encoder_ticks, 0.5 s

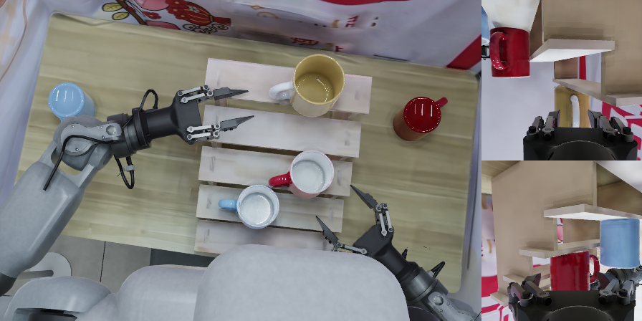R joints 57 -67 -133 112 -149 -33 50, 223 -159 196, 69 73 -1, -73 69 1, 89. L joints 69 -43 -15 -114 141 3 -46, 367 25 315, 30 -95 0, 95 30 0, 46. Camera 108 10 1320, 16 1 -99, 8 -100 0
2699,1289,537,3325,351,1676,2619,89,2838,1554,1873,746,3656,2084,1528,46

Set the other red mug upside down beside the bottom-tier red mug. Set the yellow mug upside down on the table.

2716,1255,554,3320,345,1688,2666,89,2810,1541,1893,766,3656,2082,1509,46
